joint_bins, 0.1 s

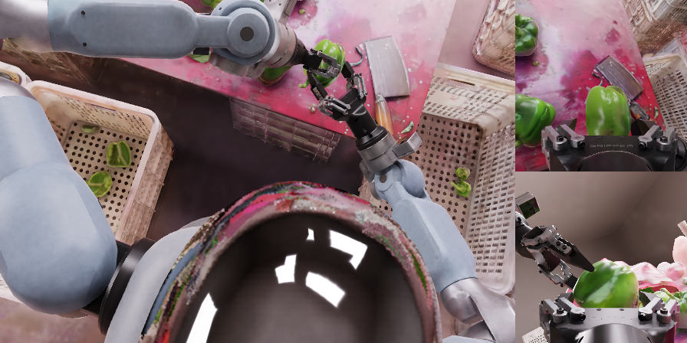R joints -43 63 -23 70 69 28 -43, 481 48 530, 52 80 30, 81 -35 -46, 91. L joints -22 -39 68 -115 -134 20 -46, 469 51 550, 37 -37 -85, -23 -92 31, 88. Camera 63 26 1431, 18 7 -98, 35 -94 0

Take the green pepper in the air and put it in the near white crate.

128 128 128 128 128 128 128 209 129 126 129 130 129 127 129 214
